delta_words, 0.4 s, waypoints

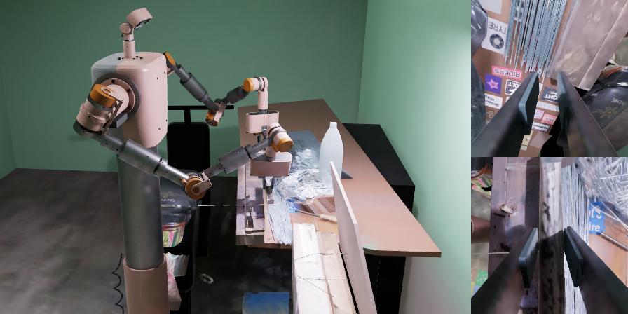R 124 758 1766, -2 89 45, 100 1 2, 24. L 120 740 2162, 0 100 -1, -95 0 -33, 17. Camera 884, 0 34 94, 100 0 0

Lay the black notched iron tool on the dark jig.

R left 31 down 10 away 107 ccw 1 close 24 L right 0 close 1
